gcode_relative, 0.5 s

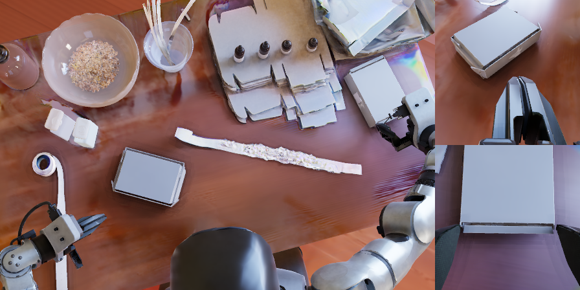R 295 -383 35, 55 19 -81, 31 -95 -1, 81. L 159 231 74, 36 -79 -50, -91 -41 -1, 0. Camera 118 11 1029, 16 -2 -99, -12 -99 0

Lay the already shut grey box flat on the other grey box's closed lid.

T1 G91 G1 X0.0 Y0.3 Z0.0 A0.0 B0.0 C0.0 S81.4
